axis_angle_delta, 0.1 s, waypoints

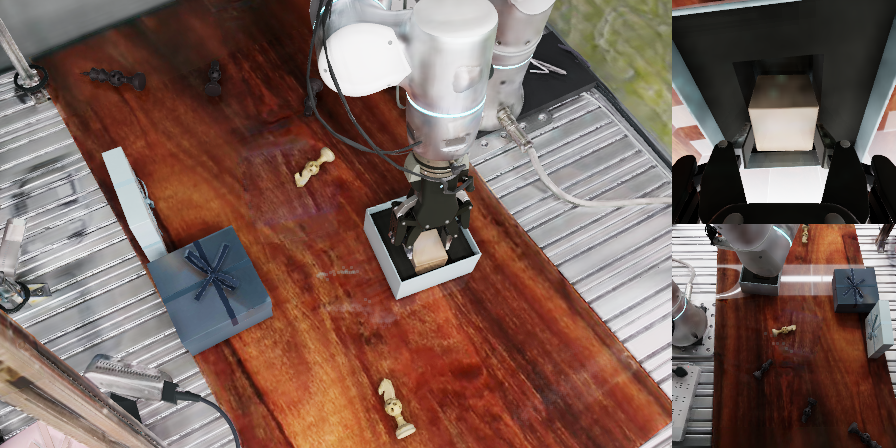R 278 241 71, 6 23 -97, -98 21 -1, 56. Camera 637 550 1007, -23 -39 -89, -88 47 2

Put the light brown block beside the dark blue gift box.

position: 0.9 0.0 3.7; rotation: 0.25 0.82 0.52 1.3; gripper: 4.6
